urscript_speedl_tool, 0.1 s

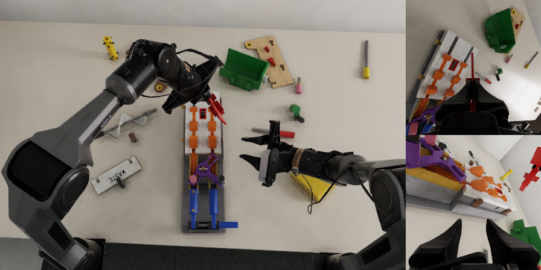R 104 759 274, -79 47 40, 9 -54 83, 38. L 1 652 370, 41 90 16, 74 -43 51, 4. Camera 840, -1 93 38, 100 1 0

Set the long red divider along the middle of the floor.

speedl(in_tool([0.000, 0.000, 0.000, 0.00, 0.00, 0.00]), a=5) # right
rq_move(150) # right
speedl(in_tool([-0.002, -0.018, 0.003, 0.31, 0.36, 0.54]), a=5) # left
rq_move(255) # left
